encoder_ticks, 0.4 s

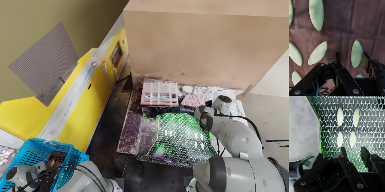R joints -36 -23 24 -157 11 130 -10, 345 -389 168, -8 2 -100, 19 98 0, 32. L joints -52 -54 139 -123 60 151 51, 132 805 -89, 15 -4 -99, 13 99 -2, 42. Camera -77 33 1129, 62 1 -79, -2 -100 -3
1635,1788,2320,263,2177,3527,1932,32,1453,1431,3625,651,2728,3770,2625,42

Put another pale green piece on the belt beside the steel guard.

1635,1788,2320,263,2177,3527,1932,31,1455,1430,3622,652,2724,3765,2628,0
